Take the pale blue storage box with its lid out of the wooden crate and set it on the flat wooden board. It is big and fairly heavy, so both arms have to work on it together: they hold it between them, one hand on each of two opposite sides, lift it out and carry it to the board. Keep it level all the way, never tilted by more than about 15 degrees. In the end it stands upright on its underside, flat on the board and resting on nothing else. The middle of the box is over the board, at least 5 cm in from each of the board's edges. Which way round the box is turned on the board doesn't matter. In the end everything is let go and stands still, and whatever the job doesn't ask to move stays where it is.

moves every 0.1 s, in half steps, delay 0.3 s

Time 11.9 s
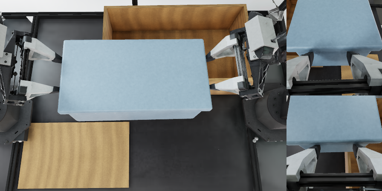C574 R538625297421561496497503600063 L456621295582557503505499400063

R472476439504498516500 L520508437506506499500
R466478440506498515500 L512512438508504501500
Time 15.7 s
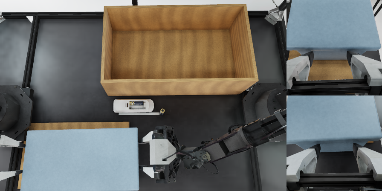C574 R499675253423563499499501600063 L414673250576565500504496400063

R547422502 L462430503509504493500
R529444506 L482450504509502491500
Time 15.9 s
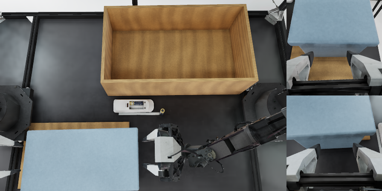C574 R503673254423563499500501600063 L410670251576565501504497400063

R515472506 L497476505509502491500
R505494505 L504494501509502491500
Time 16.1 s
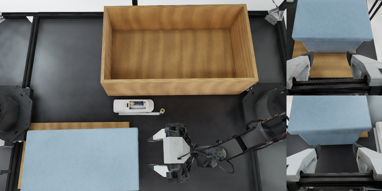C574 R507667254422563499499500600063 L406666251576565500503496400063

R501496504 L506498501509502491500
R501496504504496501500 L508500501509504491500
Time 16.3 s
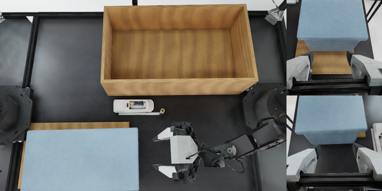C574 R509662254422562499499501600063 L404661251576565500503496400063

R501496504504496501500 L508500499509504491500
R501496504 L506500499507504493500
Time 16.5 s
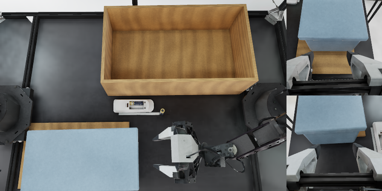C574 R510662254422563499500502600063 L404661251576565501504496400063

R499498504 L504502501505502495500
hold
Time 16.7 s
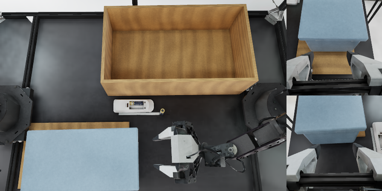C574 R510662254422563499499501600063 L404661251577564501503498400063

hold
L503502504
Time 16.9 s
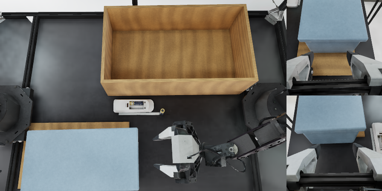C574 R510662254422563499499500600063 L404661251577563501503499400063

hold
hold
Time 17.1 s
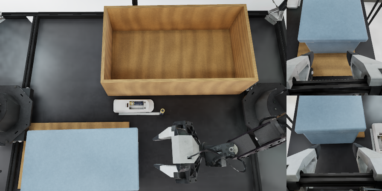C574 R510662254422562499498500600063 L404661251578563501502499400063

hold
hold
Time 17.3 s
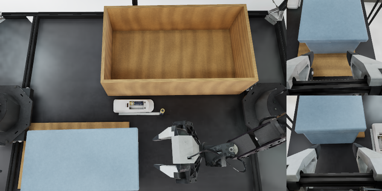C574 R510662254422562499498500600063 L404661251578563502502500400063

hold
hold
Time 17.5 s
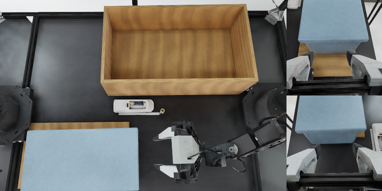C574 R510662254422562499498500600063 L404661251578562502502500400063

hold
hold
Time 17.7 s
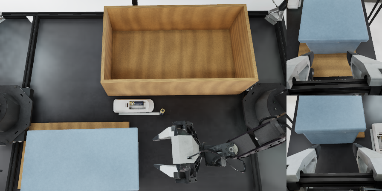C574 R510662254422562499498500600063 L404661251578562502502500400063

hold
hold
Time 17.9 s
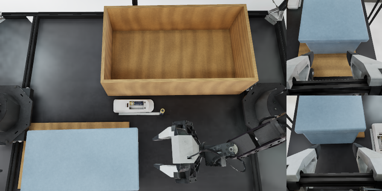C574 R510662254422562499498500600063 L404661251578562502502500400063

hold
hold
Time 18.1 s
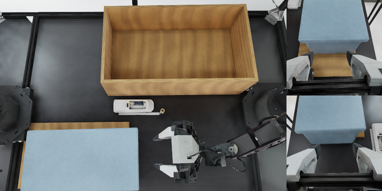C574 R510662254422562499498500600063 L404661251578562502502500400063

hold
hold
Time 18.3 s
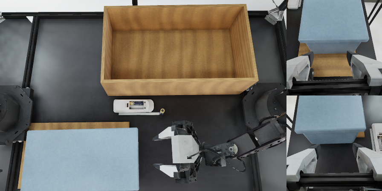C574 R510662254422562499498500600063 L404661251578562502502500400063

done
